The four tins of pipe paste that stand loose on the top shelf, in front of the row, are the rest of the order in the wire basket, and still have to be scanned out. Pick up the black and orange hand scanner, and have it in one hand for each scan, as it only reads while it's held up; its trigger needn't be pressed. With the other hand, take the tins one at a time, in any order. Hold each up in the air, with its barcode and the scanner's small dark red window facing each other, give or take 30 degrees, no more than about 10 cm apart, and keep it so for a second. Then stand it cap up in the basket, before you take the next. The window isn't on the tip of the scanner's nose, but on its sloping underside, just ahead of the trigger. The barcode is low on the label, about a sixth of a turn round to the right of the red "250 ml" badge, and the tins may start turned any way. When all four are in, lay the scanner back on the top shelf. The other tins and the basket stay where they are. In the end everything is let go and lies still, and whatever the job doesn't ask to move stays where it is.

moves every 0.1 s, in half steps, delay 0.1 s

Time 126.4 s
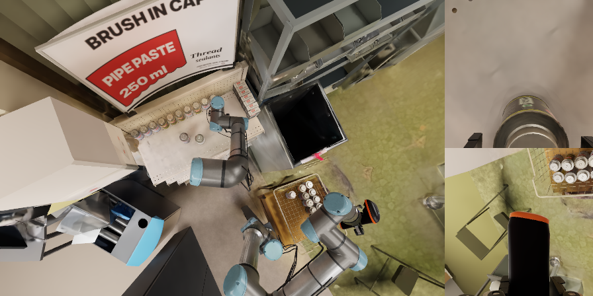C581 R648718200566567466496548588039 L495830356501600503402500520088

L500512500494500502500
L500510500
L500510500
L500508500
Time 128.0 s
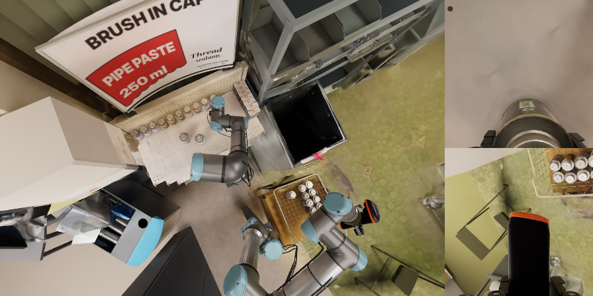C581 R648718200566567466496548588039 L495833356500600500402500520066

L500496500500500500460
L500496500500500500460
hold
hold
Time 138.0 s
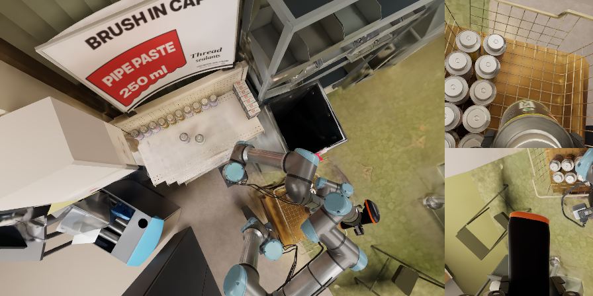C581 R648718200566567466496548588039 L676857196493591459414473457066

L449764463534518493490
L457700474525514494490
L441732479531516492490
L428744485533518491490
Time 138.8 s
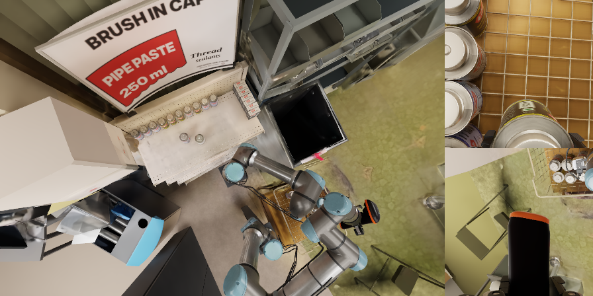C581 R648718200566567466496548588039 L665911190494598483407488464066

L462594505514508495490
L475558506508504497490
L485532503
L492516503
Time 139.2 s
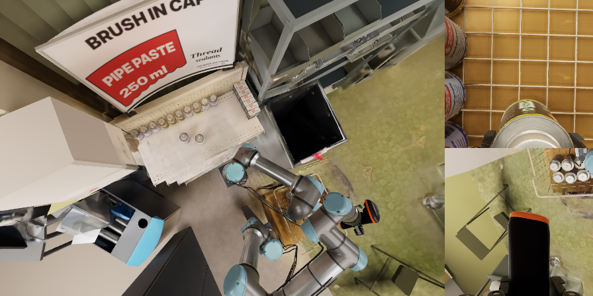C581 R648718200566567466496548588039 L660924190496599490406493467066

L494508502
L495506503
L497504502
L497502502
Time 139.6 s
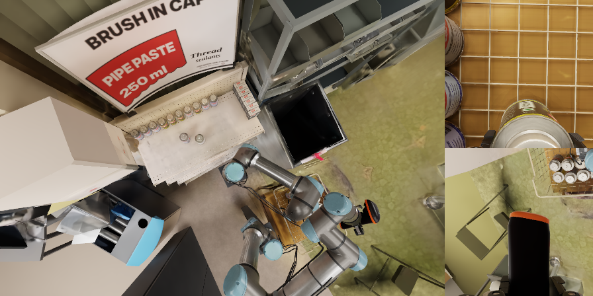C581 R648718200566567466496548588039 L659925190496599490406493467066

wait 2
L500502500
L502502499
L502504499
L502506499
L503506498
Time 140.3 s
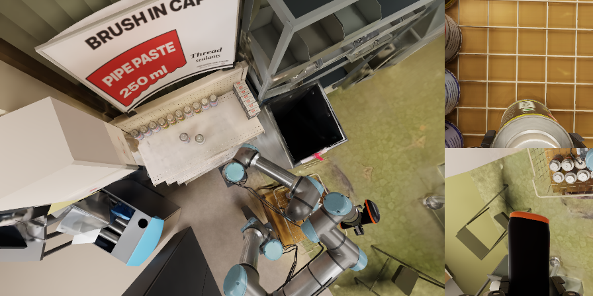C581 R648718200566567466496548588039 L659926190496599490406493467066

L503508498
L503506498
L502506499
L502506499
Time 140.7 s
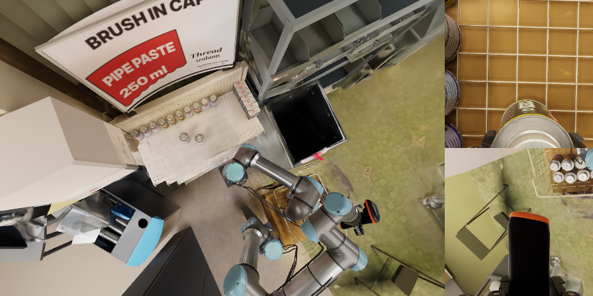C581 R648718200566567466496548588039 L659927190496599490406493467066

L502506499
L502506499
L503506498
L500500500
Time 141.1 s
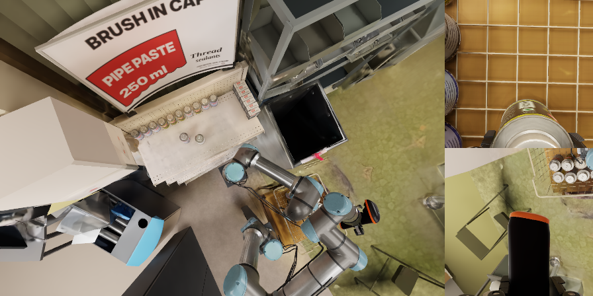C581 R648718200566567466496548588039 L659927190496599490406493467066

L500500500
L498498501
L498496501
L498496501
L498496501500500500522
L500494500500500500522
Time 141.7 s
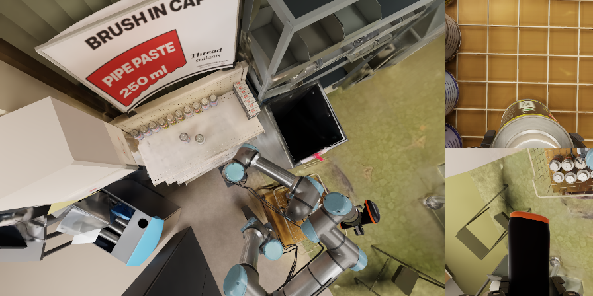C581 R648718200566567466496548588039 L659927190496599490406493467066

L500492500500500500522
L502490499500500500522
L505444504500500500521
L506400508500500500505
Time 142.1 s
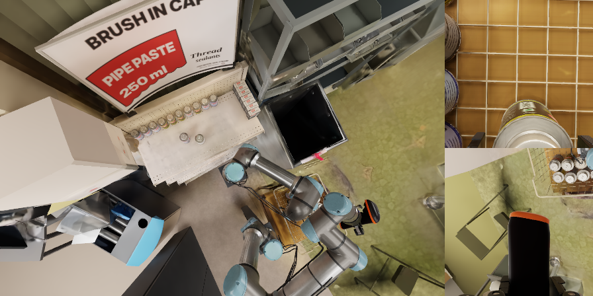C581 R648718200566567466496548588039 L659927191496599490406493467085

L506360515
L505332521
L499320533
L496360530
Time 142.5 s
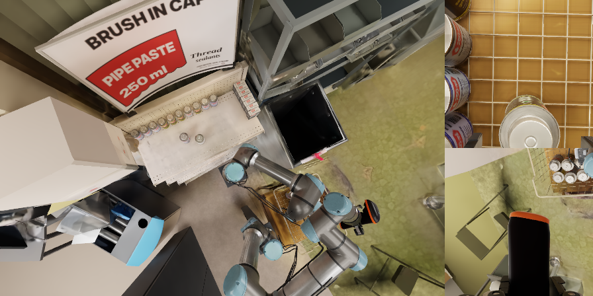C581 R648718200566567466496548588039 L659912192496599490406493467088

L491360539
L483360552
L475350565
L468340576
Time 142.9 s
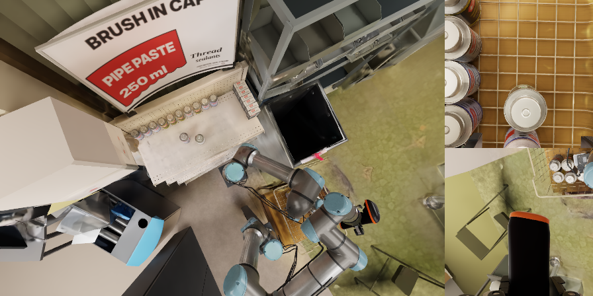C581 R648718200566567466496548588039 L658894196496599490406493467088

L474376563
L472374567
L471370570500504500500
L467356578500506500500
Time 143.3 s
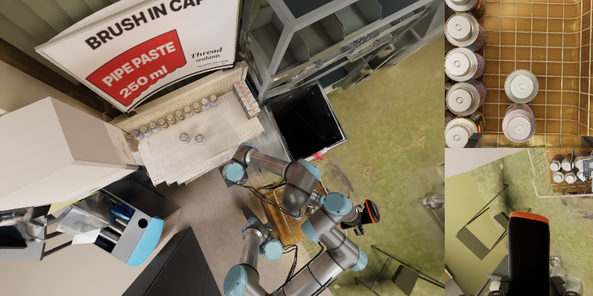C581 R648718200566567466496548588039 L655877204496599490406493467088

L464344584502512499500
L472378567502510499500
L471376570502512499500
L469372571502514499500
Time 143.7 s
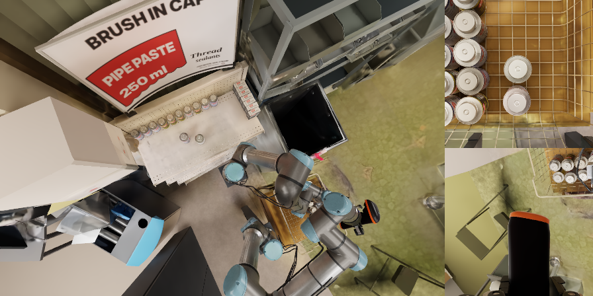C581 R648718200566567466496548588039 L651860213496600491405494470088

L466358580502516499500
L463346586502518499500
L470378568502514499500
L468376572502516499500
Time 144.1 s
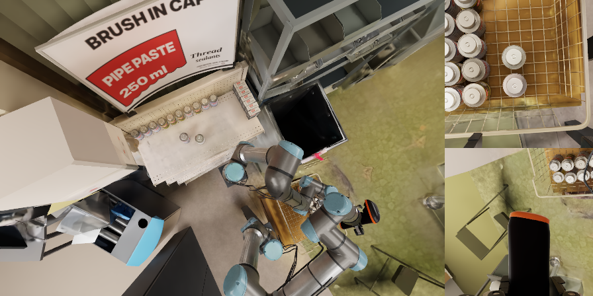C581 R648718200566567466496548588039 L647842223496600492403495477088

L464374577502516499500
L459364588502518499500
L452356598502518499500
L460388578502514499500
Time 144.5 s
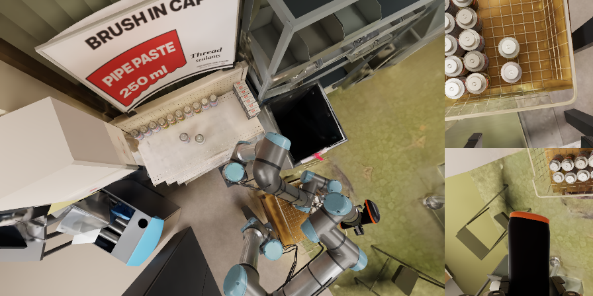C581 R648718200566567466496548588039 L643829231496600493402495482088

L458386582502514499500
L452386588502516499500
L446378600502516499500
L438372613502518499500
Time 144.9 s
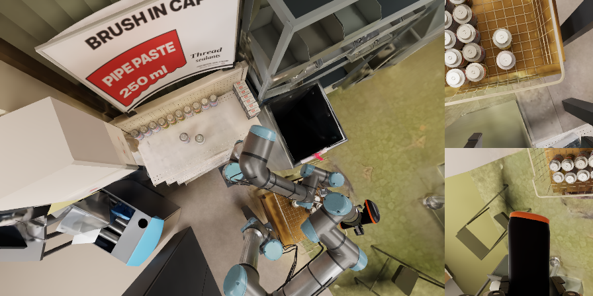C581 R648718200566567466496548588039 L638815242496600494401496489088

L451402589502514499500
L447402594502516499500
L441404601502516499500
L434398614500518497500
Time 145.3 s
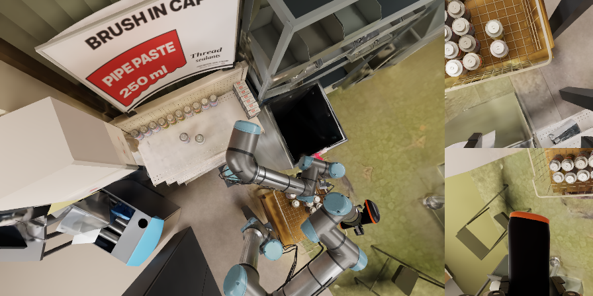C581 R648718200566567466496548588039 L632802254496600494400496495088

L424394625500518497500
L438418598500514497500
L435418602502514499500
L432416608502516499500
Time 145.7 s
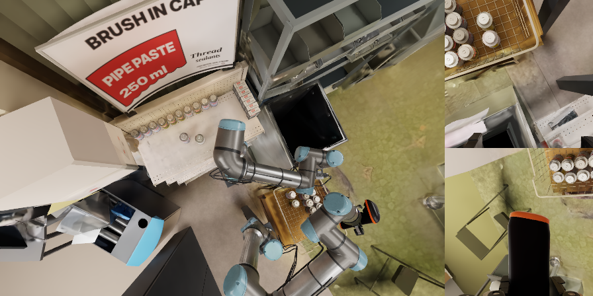C581 R648718200566567466496548588039 L623789268497600495400497503088

L425408619502516499500
L418402630502518499500
L434422601502514499500
L433420602502516499500
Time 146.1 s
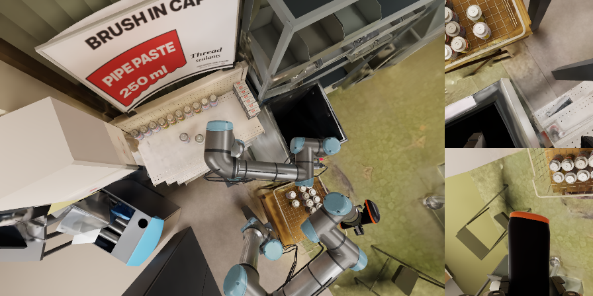C581 R648718200566567466496548588039 L615780281497600496400497509088

L431418606502516499500
L424410618502518499500
L418402630503518498500
L434424601502514499500
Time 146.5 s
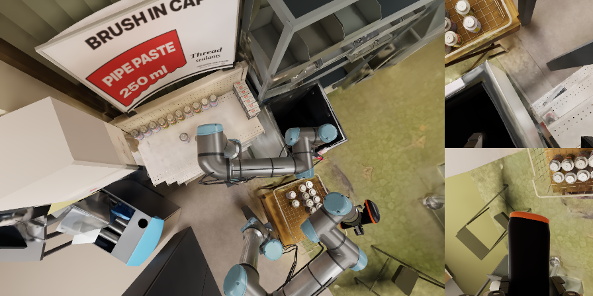C581 R648718200566567466496548588039 L607770294497600497401498516088

L432422605502514499500
L431418606502516499500
L423410619502516499500
L418402630502518499500
